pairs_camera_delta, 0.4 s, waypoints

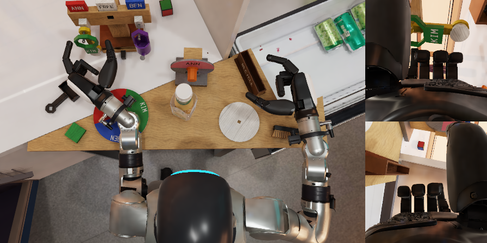R 207 -115 768, -83 -51 -23, 50 -86 11, 99, tips -67 41 191, -70 157 197, -56 85 122, -74 95 116, -93 101 109. L -247 -193 780, -3 -96 -27, 100 -3 1, 83, tips -25 -43 201, -26 -146 207, -29 -83 134, -49 -87 131, -70 -93 128. Camera 878, 0 -18 -98

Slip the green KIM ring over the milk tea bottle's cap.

L: position x=-1 y=-9 z=+3 rotation rx=+0.2 ry=+0.0 rz=-0.6 grip=-3 thumb thumb_x=+0 thumb_y=+0 thumb_z=+0 index index_x=+0 index_y=+0 index_z=+0
